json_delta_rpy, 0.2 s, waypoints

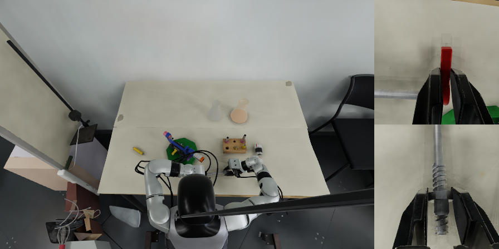R 248 -167 23, -5 77 -64, 100 6 -1, 23. L 206 -18 29, 7 2 -100, -6 100 2, 9. Camera -96 17 1053, 53 1 -85, -3 -100 -3

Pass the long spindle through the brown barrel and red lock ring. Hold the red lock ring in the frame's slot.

{"right": {"position": {"x": -25.2, "y": 0.0, "z": 45.4}, "rotation": {"roll": 1.7, "pitch": 7.0, "yaw": -4.3}, "grip": 0.00}, "left": {"position": {"x": 6.9, "y": 5.6, "z": 40.4}, "rotation": {"roll": -5.3, "pitch": 3.4, "yaw": 6.6}, "grip": 0.00}}
